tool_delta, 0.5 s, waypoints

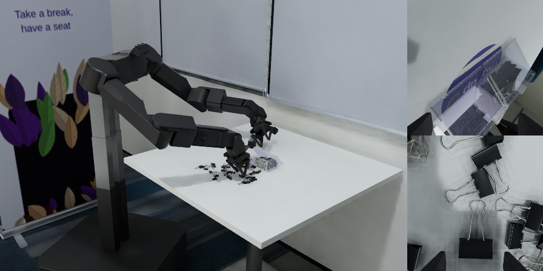R 158 773 1674, 25 95 18, 59 -1 -81, 39. L 293 744 1950, 13 56 -82, 50 -75 -44, 60. Camera 802, 0 34 94, 100 0 0

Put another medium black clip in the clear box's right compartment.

R499500513500499500501 L500500500500500500501
